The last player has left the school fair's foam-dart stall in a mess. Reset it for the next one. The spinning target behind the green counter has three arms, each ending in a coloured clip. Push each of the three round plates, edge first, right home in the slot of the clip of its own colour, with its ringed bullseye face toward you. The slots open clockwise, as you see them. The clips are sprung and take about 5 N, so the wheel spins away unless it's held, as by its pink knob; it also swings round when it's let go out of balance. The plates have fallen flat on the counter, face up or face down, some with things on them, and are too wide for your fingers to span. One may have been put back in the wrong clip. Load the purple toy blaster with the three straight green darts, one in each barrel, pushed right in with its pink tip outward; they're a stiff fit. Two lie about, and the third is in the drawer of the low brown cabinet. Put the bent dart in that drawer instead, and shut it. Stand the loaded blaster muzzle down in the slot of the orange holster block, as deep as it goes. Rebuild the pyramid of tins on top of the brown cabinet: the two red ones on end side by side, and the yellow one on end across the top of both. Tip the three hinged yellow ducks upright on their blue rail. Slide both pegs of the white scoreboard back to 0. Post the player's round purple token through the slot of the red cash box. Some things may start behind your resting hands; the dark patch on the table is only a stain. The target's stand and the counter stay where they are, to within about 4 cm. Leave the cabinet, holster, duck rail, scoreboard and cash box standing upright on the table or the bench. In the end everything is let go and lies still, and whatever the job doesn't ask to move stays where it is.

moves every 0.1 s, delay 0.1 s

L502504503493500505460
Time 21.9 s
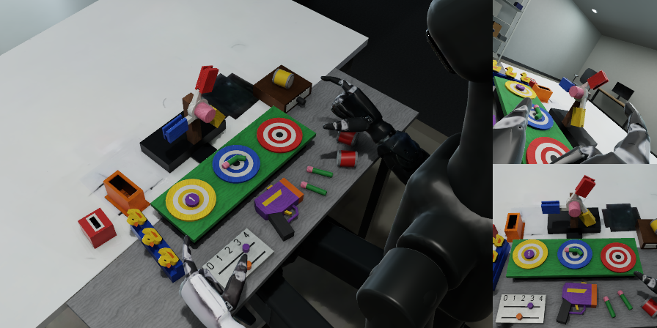C552 R546707461405482475488447584094e631749408 L486717378533475591409466524096e559749306

L505506506487501510460
L506506506485502513460
L507506507484502514478
L508507507484502514490
L509506508485502513500
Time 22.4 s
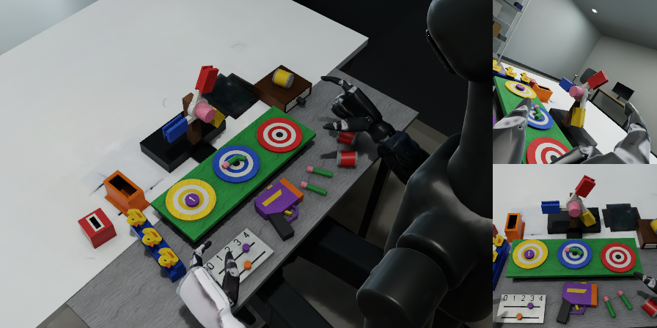C552 R546707461405482475488447584094e631749408 L487722381535503594416457533033e555748302

L508506508485502513500
L508506508485503513500
L508506509484503513500
L508506509484502513500
L509504509485502513500
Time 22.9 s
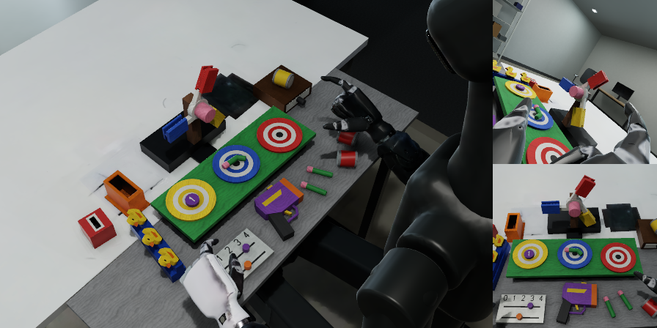C552 R546707461405482475488447584094e631749408 L489728384532537587427451548033e551747299

L509505509485502513500
L509505509485503513500
L509505510485503513500
L509505510485503513500
L509504510486503512500
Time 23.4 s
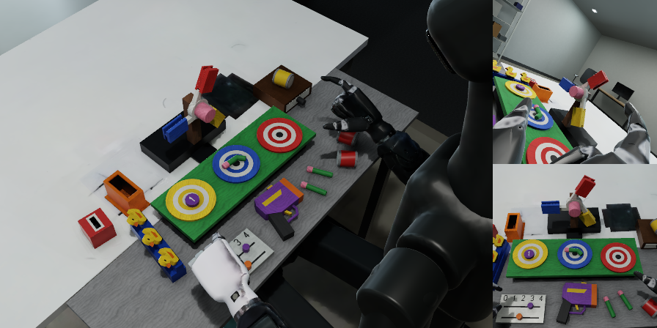C552 R546707461405482475488447584094e631749408 L491733386523565573437452562033e547746299

L509504510485503513500
L509505511485503513500
L510504512486503513500
L511504512486503513500
L512504513486503512500
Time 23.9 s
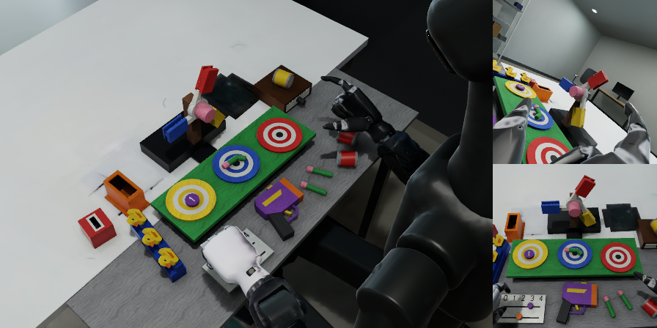C552 R546707461405482475488447584094e631749408 L492738388506586550448460575033e542747304

L512505513486504512500
L511505514486504512500
L511505513485503512500
L512505514486504512500e488502519
L512505515486504512500e485500516
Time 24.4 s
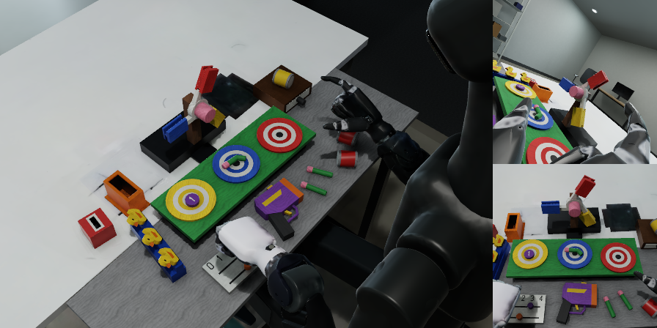C552 R546707461405482475488447584094e631749408 L494743391484597520457475587033e539750315

L512507513485504512500
L511507513485504512500
L510505510491504506500e490499512
L509505510492503505500e488498510
L505504507490502508500
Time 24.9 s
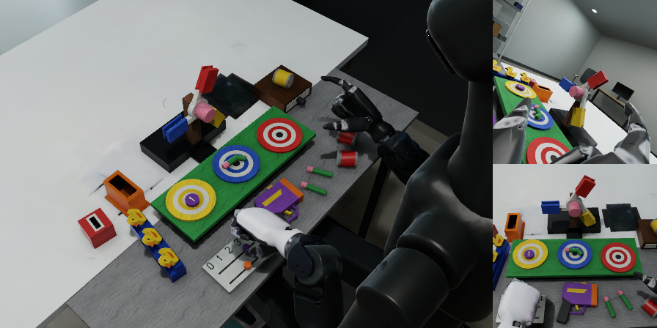C552 R546707461405482475488447584094e631749408 L498746395469595501463487592033e536750322

L507505508490503508500
L508505509491503507500
L507506508491502507500
L508507508490501506500
L507505506493501504500
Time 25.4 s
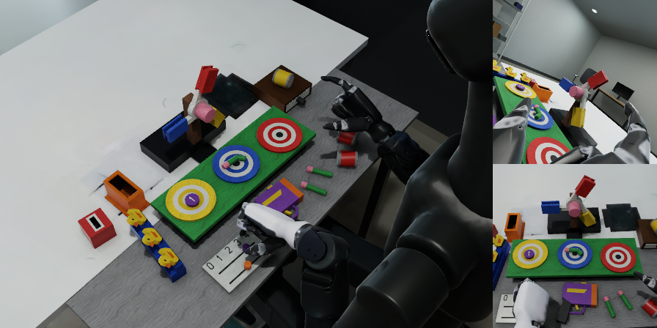C552 R546707461405482475488447584094e631749408 L498748396454587484465499594033e536751327

L507503505497501501500
L504501502
L502501500
L502501500
L502501500
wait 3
L499506499
L497512499
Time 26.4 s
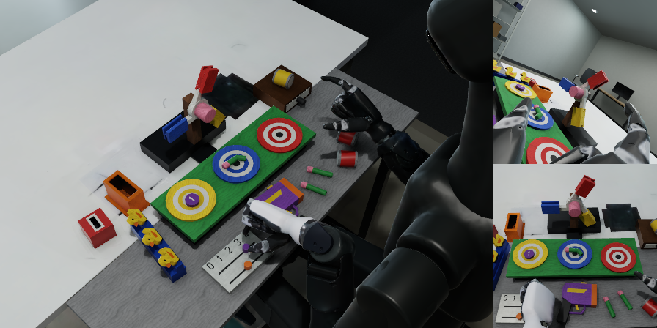C552 R546707461405482475488447584094e631749408 L499749398452585480466502594033e539751330

L498511498e489498488
L498511497e487497487
L497510498
L497509499
L498506499
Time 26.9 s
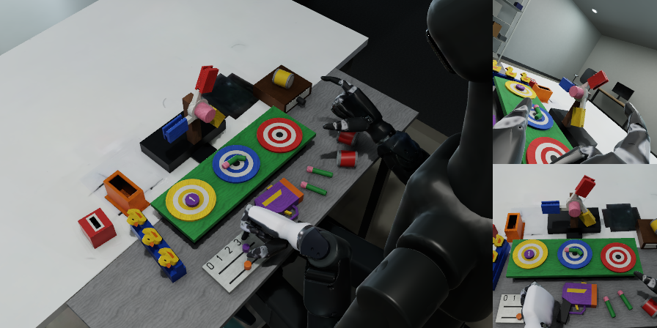C552 R546707461405482475488447584094e631749408 L498754397452585480465503594033e537751326

L499506499
L499507499e495498492
L499506499e494498493
L499506499
L499506500
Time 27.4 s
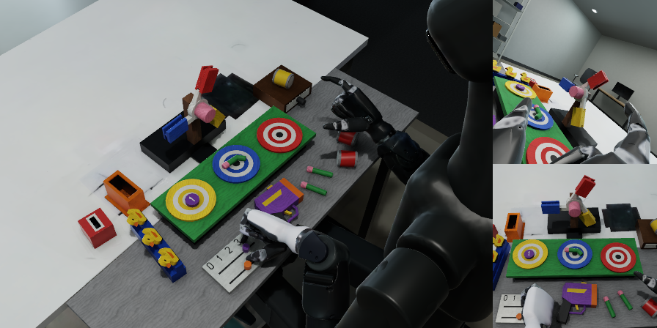C552 R546707461405482475488447584094e631749408 L498757397452585480465503594033e535750323

L500504500
L500504499
L500503499
L500503499
L500503499
L500503499
L500503499
L500503499
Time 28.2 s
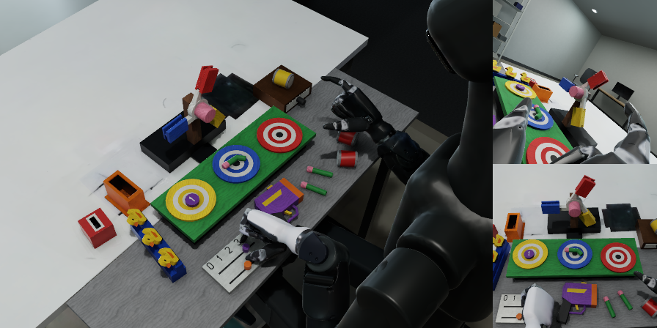C552 R546707461405482475488447584094e631749408 L498757397451585481465502594033e535750323

L500503499
L499502499
L500502499
L500503499
L500503499
L500500499
L499498500
L500498500500501499477
L500498501500501499477
L499497501500500500495
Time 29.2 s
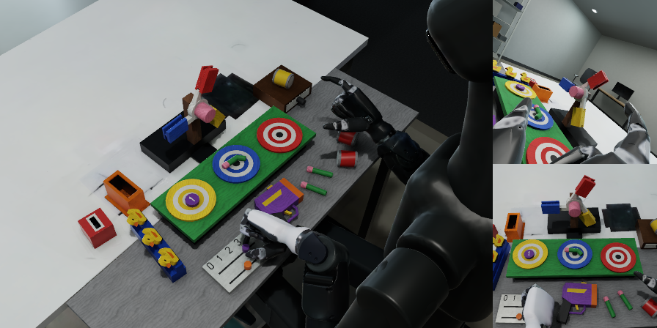C552 R546707461405482475488447584094e631749408 L498757397452586481466502594016e535750323

L499497500
L500497500
L500497500
L491498492
L483498483
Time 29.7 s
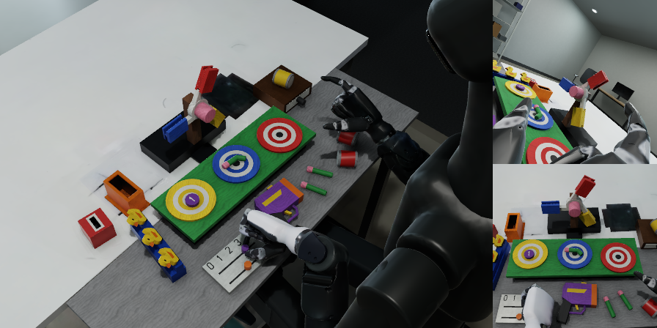C552 R546707461405482475488447584094e631749408 L498757397452586480466503594014e534750322

L477497477
L476497477
L483498484
L486497486
L488498488e486491482
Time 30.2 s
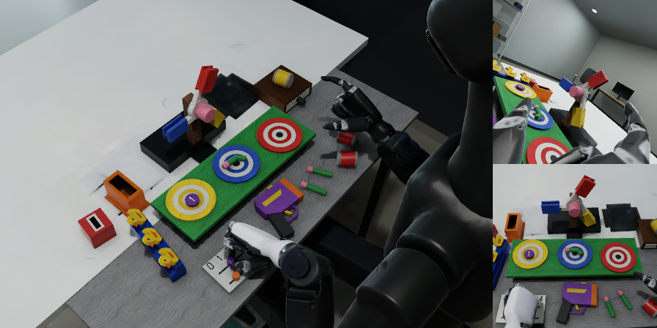C552 R546707461405482475488447584094e631749408 L490757389453586479466504594014e528747313

L487497488e485490482
L489497491
L492497494
L492497493
L491497492
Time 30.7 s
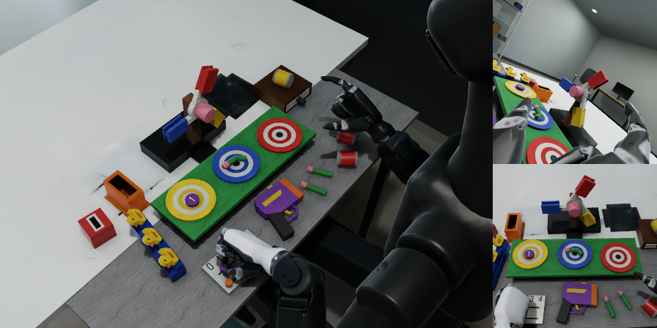C552 R546707461405482475488447584094e631749408 L486757385453586480467504594014e524744308

L492497494
L491497494
L491497494
L492497494
L493497496e494495494
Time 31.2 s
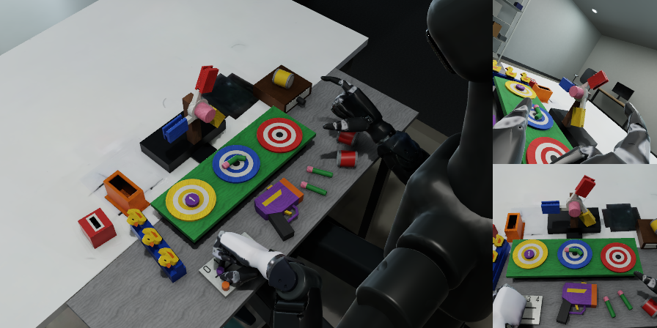C552 R546707461405482475488447584094e631749408 L485757384453586481468504595014e523743305

L495497497e495496496
L496497498
L496497498
L496497498
L496498498
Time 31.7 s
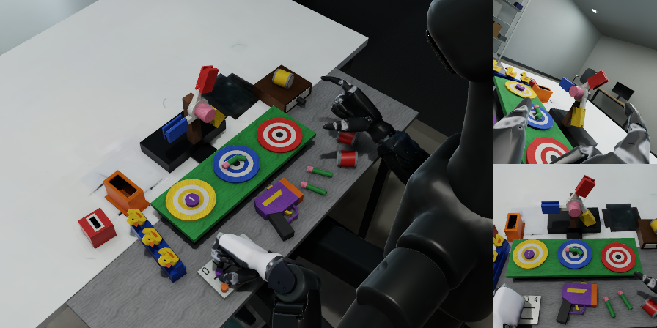C552 R546707461405482475488447584094e631749408 L484757383453586481467503594014e522742304

L497498499
L498498500
L498498500
L499499500
hold
hold
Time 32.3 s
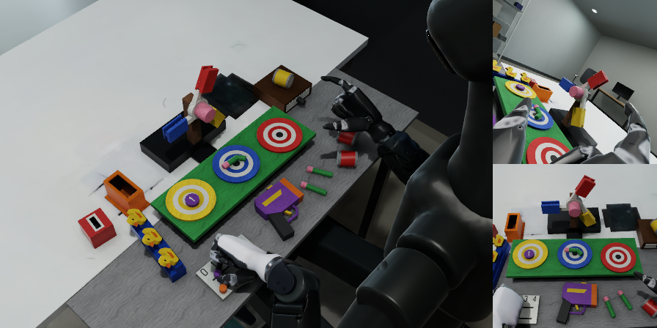C552 R546707461405482475488447584094e631749408 L484757382453586480466504594014e521742304

hold
hold
L500499501501500500521
L500499501501500500521
L500499500500500500511
L505503501499502499505
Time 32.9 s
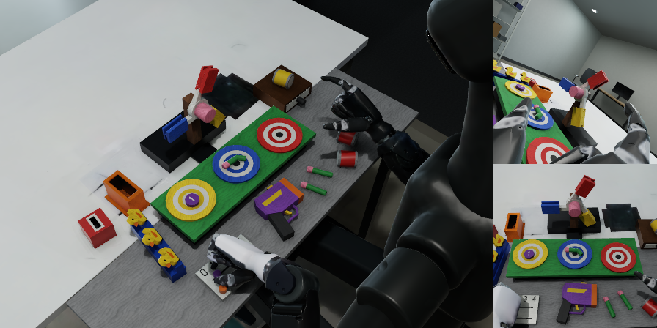C552 R546707461405482475488447584094e631749408 L482756382451585480465502594022e521742304

L504503502
L504503502
L502502500
L502502501
L506489502500503501500
L509475503499505503500
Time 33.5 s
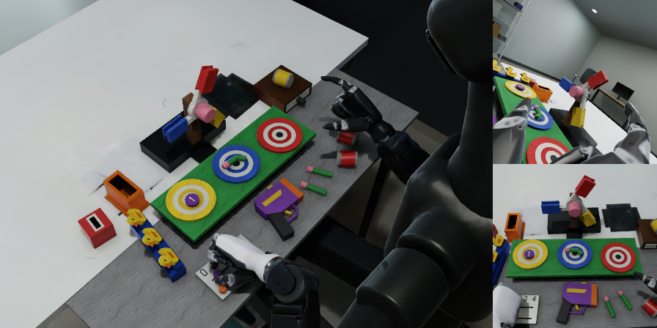C552 R546707461405482475488447584094e631749408 L482756382451585480465502594023e521742304

L510477504500509510500
L510487506501513514500
L520502504498515514500
L525508501496514514500e504493479
L533513504496514512500e506496484
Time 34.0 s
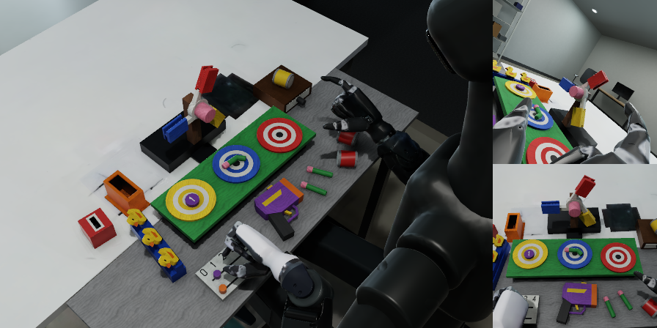C552 R546707461405482475488447584094e631749408 L487748385435575489481498598023e521740301

L537514506496514511500
L530512505497510507500
L513516501498504502500
L499518501e491495497
L495513500e488494499
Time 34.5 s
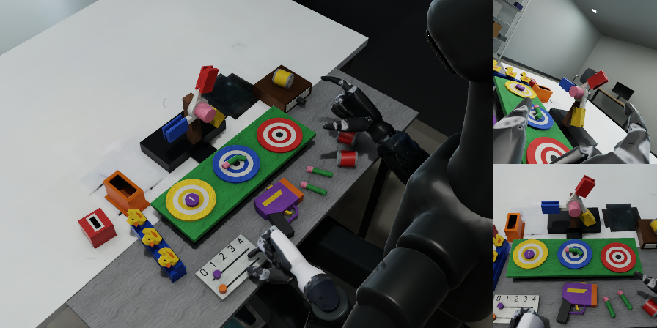C552 R546707461405482475488447584094e631749408 L500753388423563499499501600023e523739296

L496507501
L497501501501501501481
L498500500501501501481
L498499500500500501492
L499499500500500501505
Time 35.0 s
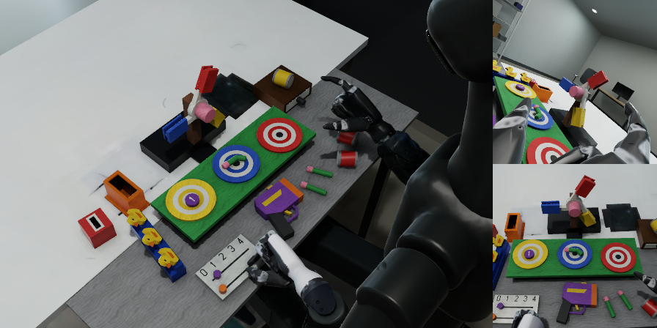C552 R546707461405482475488447584094e631749408 L499756388422563499500501600007e521738296

hold
L499498501
hold
L490499492
L484499485
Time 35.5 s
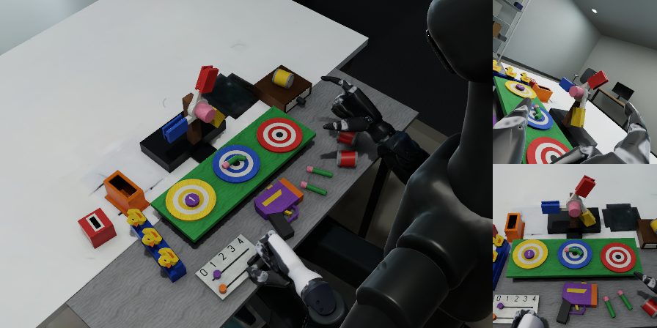C552 R546707461405482475488447584094e631749408 L499756388422563500500501600007e521738295

L484500483
L487501484
L489502487
L489502487
L491502489
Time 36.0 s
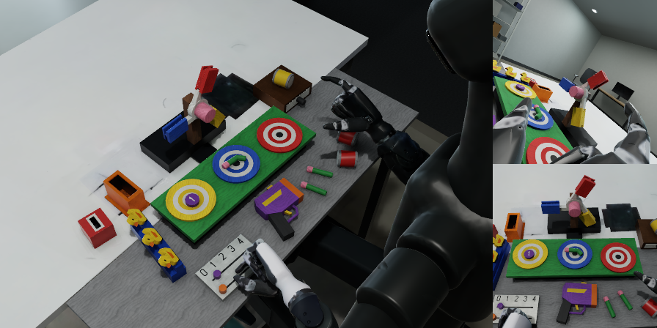C552 R546707461405482475488447584094e631749408 L492755382421562500500500600007e516732289

L493502491
L495501493
L495501493
L495501493
L495502492
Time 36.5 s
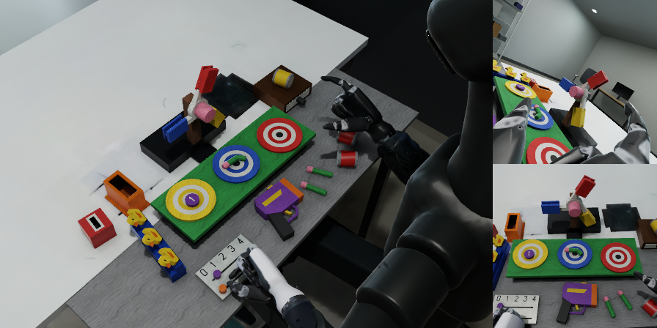C552 R546707461405482475488447584094e631749408 L489755379421562500500501600007e514729286

L497502494
L497502495
L498502496e506501497
L498503496e506502497
L498503496
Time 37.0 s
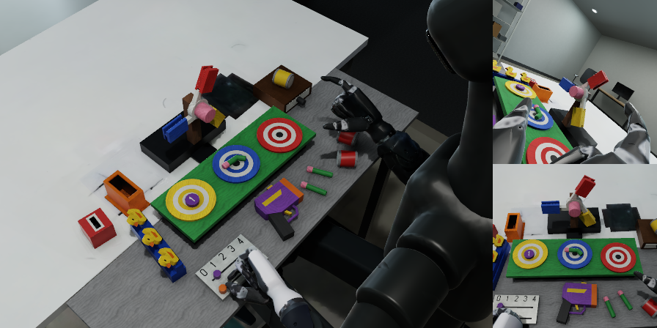C552 R546707461405482475488447584094e631749408 L489755378421562502502500600007e514727284

L498502497
L498502497
L498502497
L499502497
L499502498
L500502498
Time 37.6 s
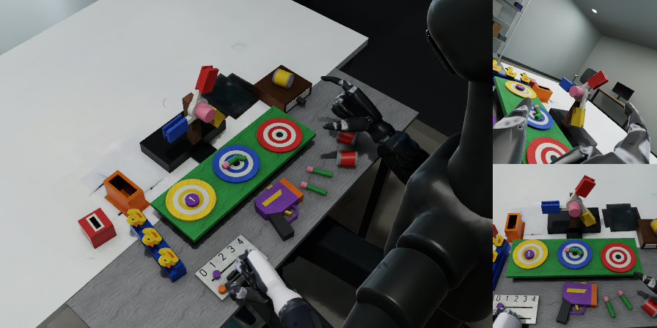C552 R546707461405482475488447584094e631749408 L488754378422562501501499600007e515728284

L500502498
L500502499
L500502499
L500502499
L500502499
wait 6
L500501499500500500526
L500502499500499500526
L500502499499499499515
L501503499499500499505
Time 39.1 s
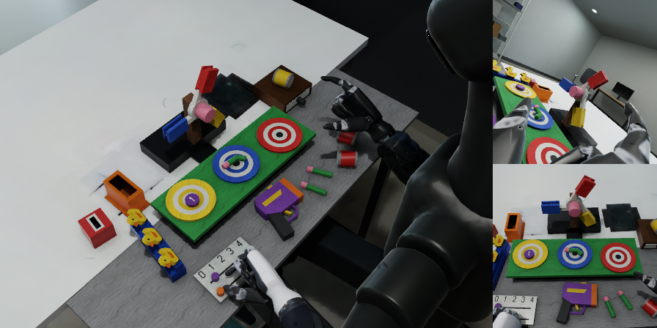C552 R546707461405482475488447584094e631749408 L488754378421562501501499600022e515728284

L501503499
L500503499
L500503499
L500503499
L500503499
L501490497500499497500
L502477495501498493500
L494478494503497488500
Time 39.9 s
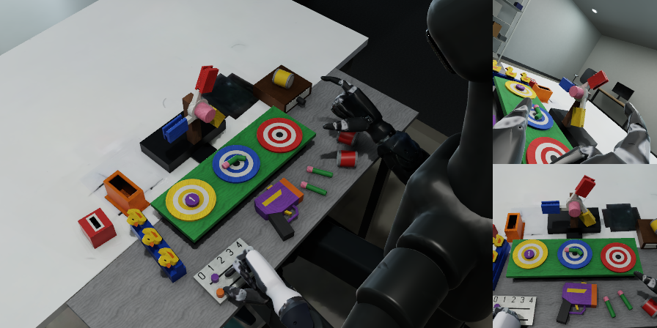C552 R546707461405482475488447584094e631749408 L488754376424565497498502600023e514727283

L487479499508498486500
L480481499509496485500
L479482498509496485500
L478481500509496486474e488479491
L477482499509496486474e493482490
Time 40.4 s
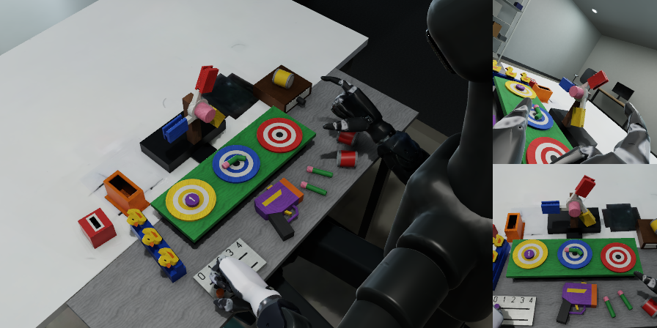C552 R546707461405482475488447584094e631749408 L482753369449586493487500599017e507717279

L476483499509495486493
L476486496508495486500
L472485497508495486500
L470485497507495486500e494484494
L466484498507494487500e496489497
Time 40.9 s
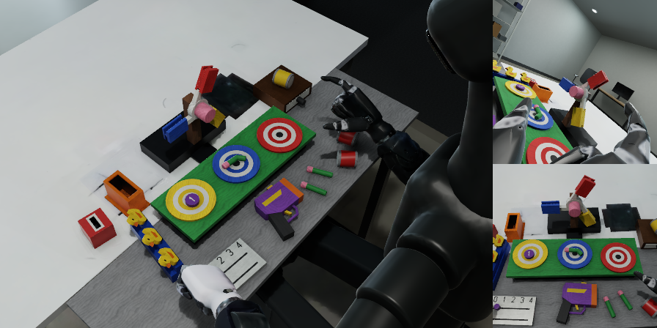C552 R546707461405482475488447584094e631749408 L475753366478597497478498597000e502707275

L465484501509494487500
L466487502508494486500
L464485503507494486500
L464483509507494487500
L465484513507494487500
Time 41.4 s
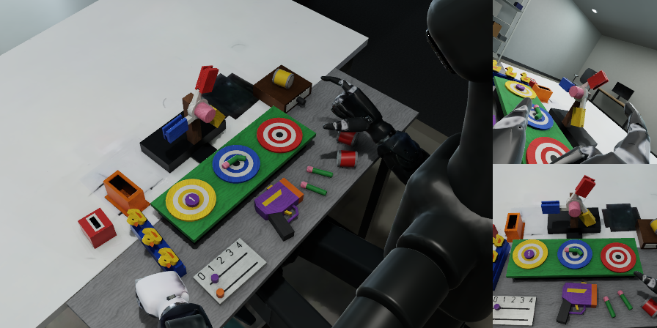C552 R546707461405482475488447584094e631749408 L461751362513599503465502594000e498700275

L470484522508495486500
L476485526507495487500
L484486524506497493500
L492488525506499496500
L498491524505499496500
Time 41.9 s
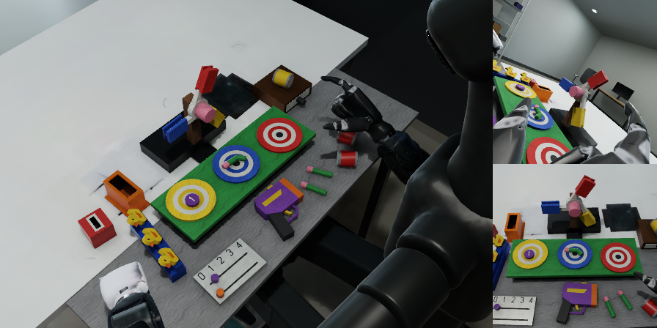C552 R546707461405482475488447584094e631749408 L452748367535593511457505590000e491700283

L499491524505499497500
L499491522504499498500
L498492519504499498500
L499492518504499498500
L499493517504499498500
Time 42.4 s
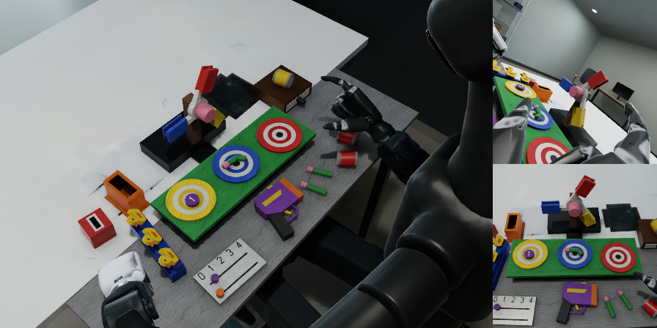C552 R546707461405482475488447584094e631749408 L452747372542590514455507589000e488702288

L499492518504500499500
L499493516504500500500
L499493513503500501500
L499494510e496496503
L499494509503500501500
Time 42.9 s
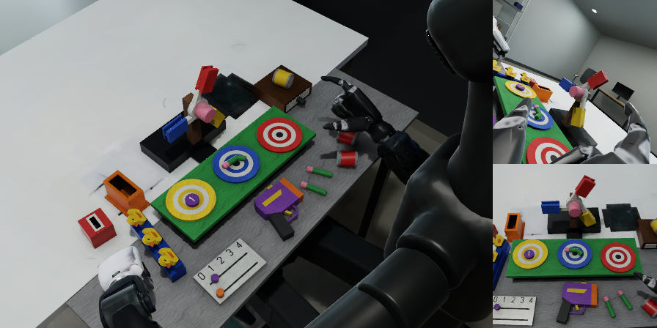C552 R546707461405482475488447584094e631749408 L452747375546588516455508589000e487703290

L499494508503500502500
L497492508503500503500
L499494506
L499496504
L499498502
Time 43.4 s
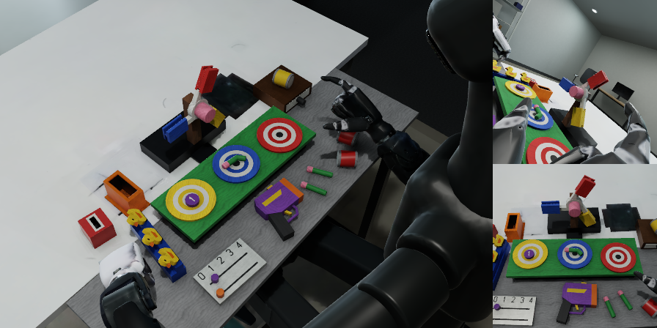C552 R546707461405482475488447584094e631749408 L452746377545587518455506589000e487703291

hold
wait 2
L508504507
L517508514
L520500515
L520492514
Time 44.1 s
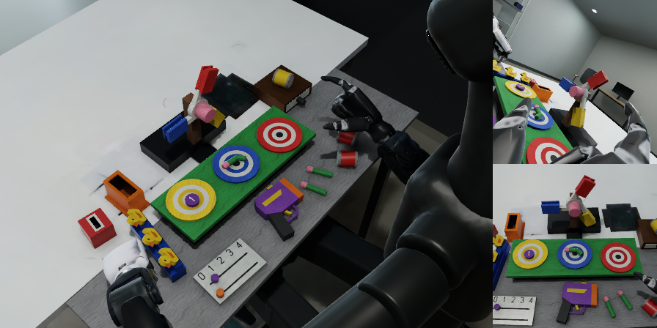C552 R546707461405482475488447584094e631749408 L454746380544588518454505588000e487703292

L516488511
L515486512
L514490511
L513493511
L509497507
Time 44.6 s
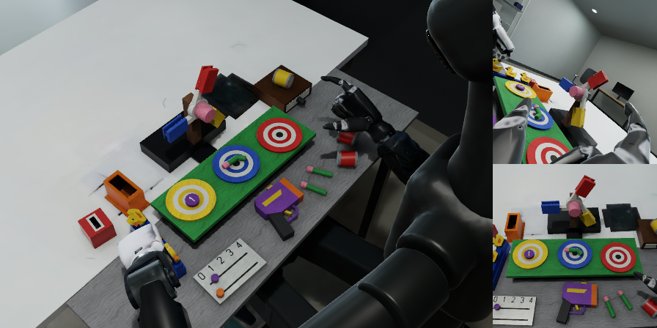C552 R546707461405482475488447584094e631749408 L461741385544588519454504589000e486704293

L506500504
L489502495
L474503489
L467503486e498498502
L471502495e497501508
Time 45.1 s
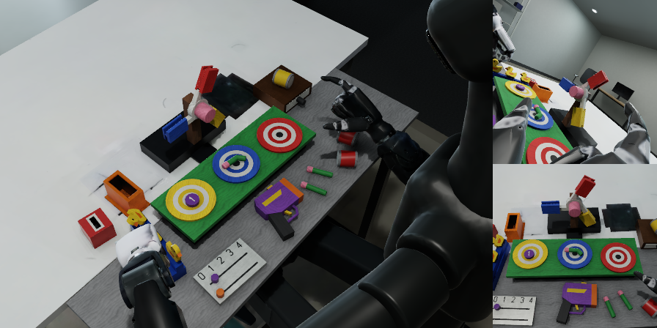C552 R546707461405482475488447584094e631749408 L458742384545588517456505590000e485704295

L479503505
L484505511
L486506512
L486506512
L485506511
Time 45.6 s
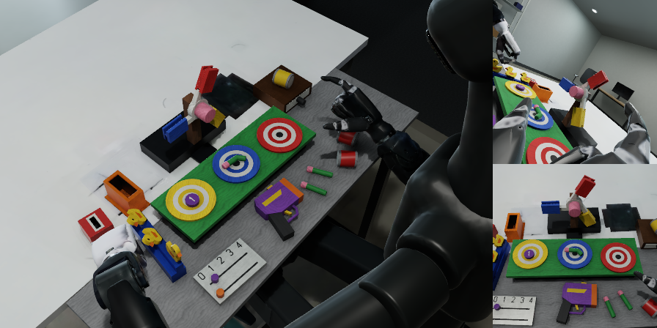C552 R546707461405482475488447584094e631749408 L447743386544588518454504589000e483704300

L495509517
L505512522
L514503521
L516493517
L515486514
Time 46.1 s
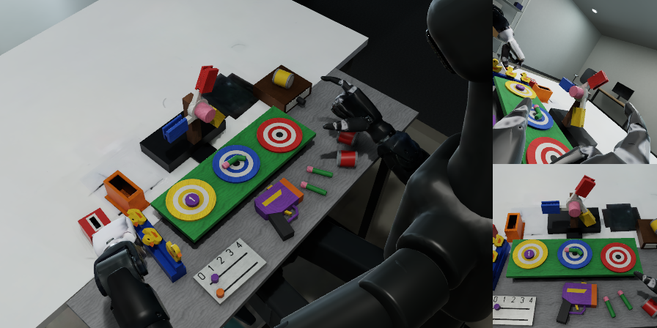C552 R546707461405482475488447584094e631749408 L446747392544588518454505589000e482707307

L514486512
L514489511
L514493511
L509497507
L506500504
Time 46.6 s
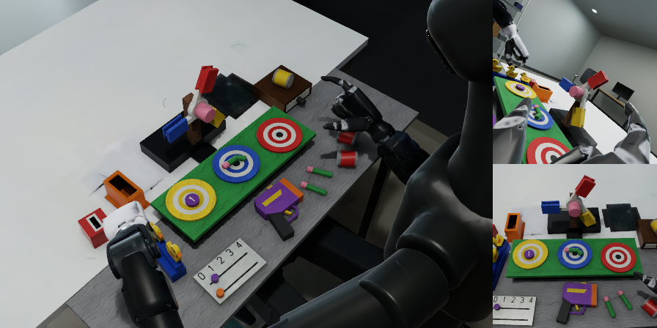C552 R546707461405482475488447584094e631749408 L452741398544588519454504589000e481707309

L488502495
L474503489
L468503486
L473502495
L480503505
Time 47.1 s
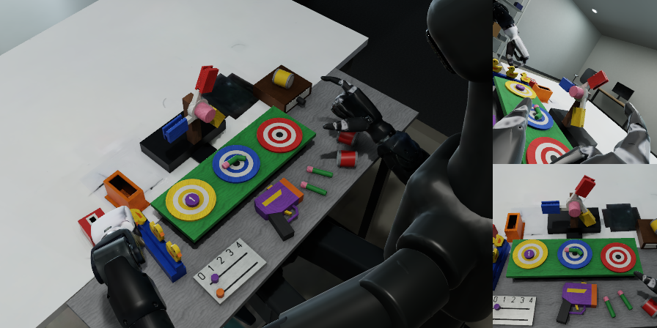C552 R546707461405482475488447584094e631749408 L446742395544588517455505589000e480705309

L483504511
L486506513
L485506513
L485505513
L495508518
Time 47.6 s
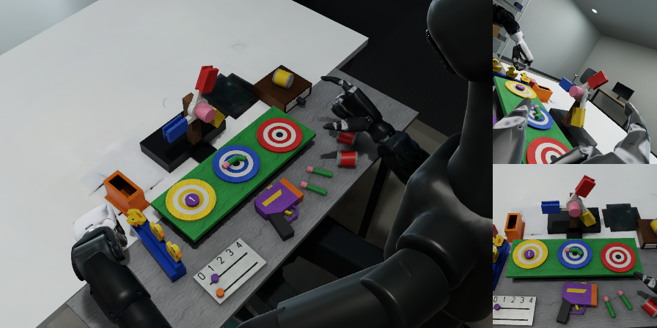C552 R546707461405482475488447584094e631749408 L437744398544588518454505589000e477704316

L505511523
L514503521e499501510
L516493517e498496504
L515486513
L512484511
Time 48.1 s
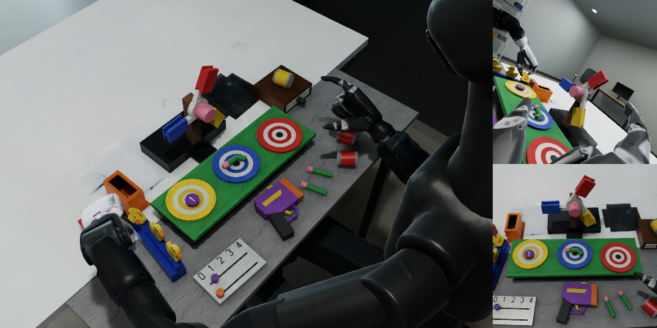C552 R546707461405482475488447584094e631749408 L438745406544588518454505589000e477704323

L511490509
L510495506
L509498505
L509499505
L506501503
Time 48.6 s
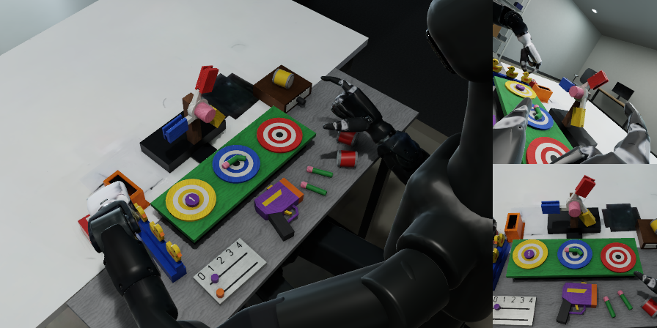C552 R546707461405482475488447584094e631749408 L442740410543588519454504589000e476703323

L504502501
L503502500
L503502501
L503502500
L502502501
hold
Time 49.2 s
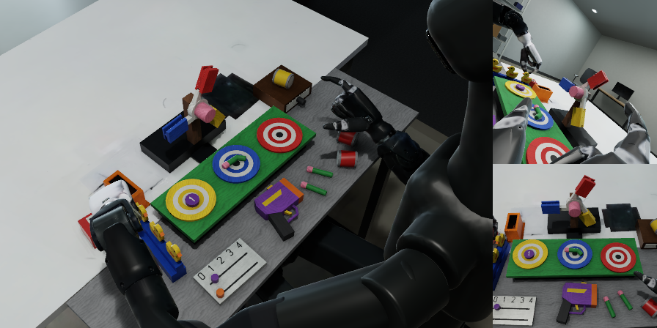C552 R546707461405482475488447584094e631749408 L442740410544588518454504589000e476704323

hold
hold
hold
hold
R500502502505499498460 L492491491
R500503503510498495460 L483481483
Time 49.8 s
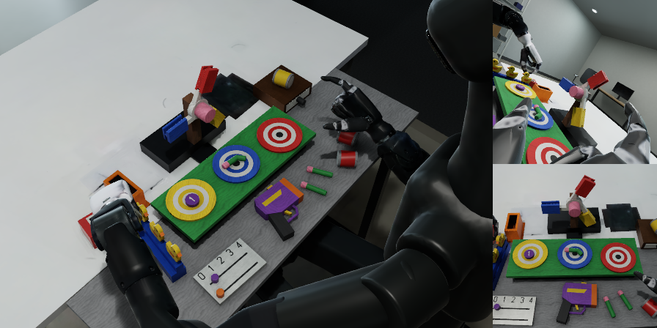C552 R546707461405482475488446584084e631749409 L443741410545588518455505589000e476703323

R499504504513497494460 L476475479
R499503505514497494479 L482472473
R500503507514497493491 L494475469
R500503506513497493500e515493532 L500478467
R500502506514498494500e516492533 L502484464
